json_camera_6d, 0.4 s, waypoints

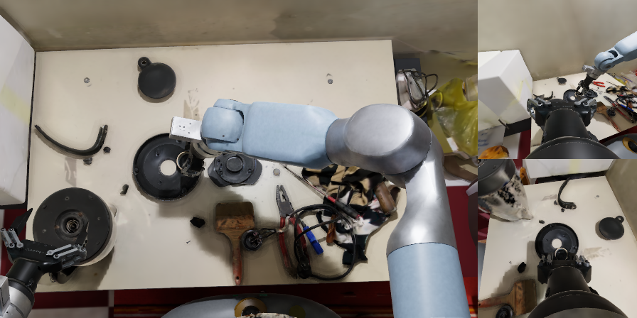R -123 3 1360, -34 21 92, 11 -96 26, 53. L -319 100 1063, 18 -62 76, 97 23 -5, 104. Camera 1343, 0 -27 -96
{"right": {"position": [-0.123, 0.003, 1.360], "rotation": [-0.933, -0.195, -0.302, 0.114, -0.958, 0.265], "gripper": 0.053}, "left": {"position": [-0.319, 0.100, 1.063], "rotation": [0.140, -0.750, -0.646, 0.973, 0.226, -0.052], "gripper": 0.104}}

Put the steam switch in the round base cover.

{"right": {"position": [-0.113, 0.020, 1.311], "rotation": [-0.924, -0.248, -0.290, 0.171, -0.949, 0.265], "gripper": 0.053}, "left": {"position": [-0.319, 0.100, 1.063], "rotation": [0.140, -0.750, -0.646, 0.973, 0.226, -0.052], "gripper": 0.104}}
